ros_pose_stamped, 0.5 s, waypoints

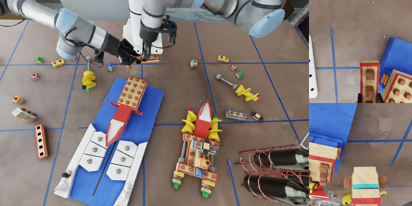R 323 -19 182, 0 79 -62, -100 1 0, 32. L 323 11 199, 0 -16 -99, 100 -2 0, 31. Camera 795 8 705, -42 7 -91, 6 100 5
right_pose: {position: {x: 0.3227, y: -0.0188, z: 0.1818}, orientation: {x: -0.633, y: 0.639, z: 0.309, w: 0.310}}
right_gripper: {position: 0.0324}
left_pose: {position: {x: 0.3228, y: 0.0114, z: 0.1986}, orientation: {x: 0.711, y: 0.699, z: -0.055, w: 0.056}}
left_gripper: {position: 0.0308}

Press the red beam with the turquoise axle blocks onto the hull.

right_pose: {position: {x: 0.3077, y: -0.1081, z: 0.2318}, orientation: {x: -0.564, y: 0.708, z: 0.331, w: 0.269}}
right_gripper: {position: 0.0440}
left_pose: {position: {x: 0.3157, y: 0.0278, z: 0.1926}, orientation: {x: 0.711, y: 0.699, z: -0.055, w: 0.056}}
left_gripper: {position: 0.0001}
